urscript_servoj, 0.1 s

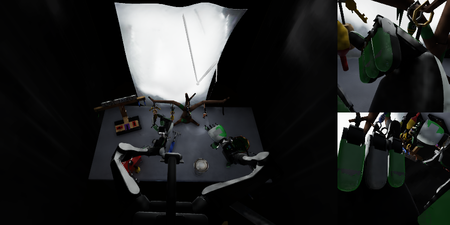R joints -62 -33 46 8 64 -67, 416 -239 172, 17 62 -77, -81 -35 -46, 95, tips 33 134 68, 38 10 78, 23 75 5, 37 73 -8, 46 76 -27. L joints 42 -96 83 142 63 37, 557 122 165, 68 73 8, 73 -68 0, 23, tips 22 -95 80, 22 -46 83, 17 -74 18, 35 -74 8, 51 -73 -3. Camera -157 2 1291, 56 2 -83, 4 -100 0
servoj([-1.0861, -0.5806, 0.8027, 0.1478, 1.1157, -1.1652]) # right
rq_move(0) # right
set_thumb([0.033, 0.134, 0.068]) # right
set_index([0.038, 0.010, 0.078]) # right
set_middle([0.023, 0.075, 0.005]) # right
set_ring([0.037, 0.073, -0.008]) # right
set_little([0.046, 0.076, -0.027]) # right
servoj([0.7381, -1.6756, 1.4572, 2.4727, 1.1062, 0.6486]) # left
rq_move(194) # left
set_thumb([0.022, -0.095, 0.080]) # left
set_index([0.022, -0.046, 0.083]) # left
set_middle([0.017, -0.074, 0.018]) # left
set_ring([0.035, -0.074, 0.008]) # left
set_little([0.051, -0.073, -0.003]) # left

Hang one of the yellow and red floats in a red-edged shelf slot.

servoj([-1.0865, -0.5834, 0.7965, 0.1521, 1.1172, -1.1744]) # right
servoj([0.7387, -1.6394, 1.3489, 2.4565, 1.1566, 0.7019]) # left
rq_move(255) # left
